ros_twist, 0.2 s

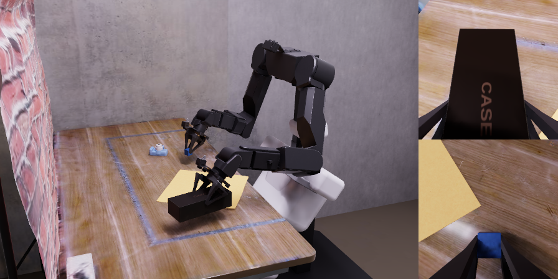R 444 -75 71, 55 24 -80, 40 -92 0, 25. L 558 412 94, 70 17 -69, 22 -97 -2, 79. Camera 1004 1678 791, -33 -88 -34, -94 35 0

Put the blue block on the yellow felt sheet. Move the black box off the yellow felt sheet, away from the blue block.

right_twist: {linear: {x: 0.033, y: 0.117, z: -0.015}, angular: {x: -0.01, y: 0.02, z: 0.26}}
right_gripper: {position: 0.000}
left_twist: {linear: {x: 0.026, y: 0.061, z: -0.026}, angular: {x: -0.03, y: -0.01, z: -0.06}}
left_gripper: {position: 0.038}
